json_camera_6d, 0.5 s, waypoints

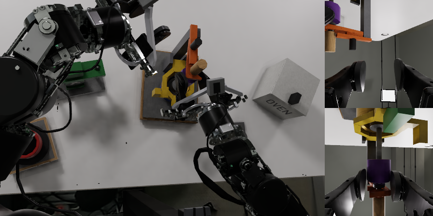R 57 -68 602, -28 -83 49, -95 16 -27, 40. L -12 -150 490, 61 -36 71, -52 -85 1, 45. Camera 707, 25 -17 -95
{"right": {"position": [0.057, -0.068, 0.602], "rotation": [-0.149, 0.539, 0.829, -0.949, 0.158, -0.274], "gripper": 0.040}, "left": {"position": [-0.012, -0.150, 0.490], "rotation": [-0.597, 0.377, 0.708, -0.524, -0.851, 0.011], "gripper": 0.045}}

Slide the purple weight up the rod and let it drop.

{"right": {"position": [0.055, -0.068, 0.611], "rotation": [-0.145, 0.533, 0.833, -0.948, 0.165, -0.271], "gripper": 0.052}, "left": {"position": [-0.012, -0.150, 0.490], "rotation": [-0.597, 0.381, 0.706, -0.527, -0.850, 0.014], "gripper": 0.045}}
